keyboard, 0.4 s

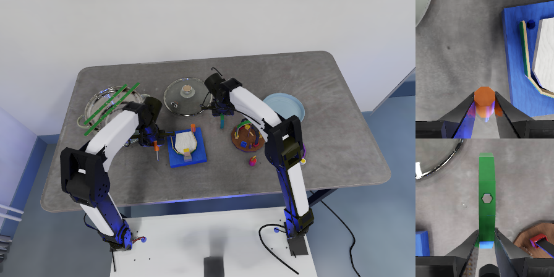R 42 791 577, -1 94 33, 100 -2 8, 13. L -220 800 437, 0 100 9, 100 0 5, 18. Camera 891, -2 87 50, 100 2 0

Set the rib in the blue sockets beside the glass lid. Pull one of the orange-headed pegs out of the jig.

R> x13 L> a8 f23 s10 k7 x18
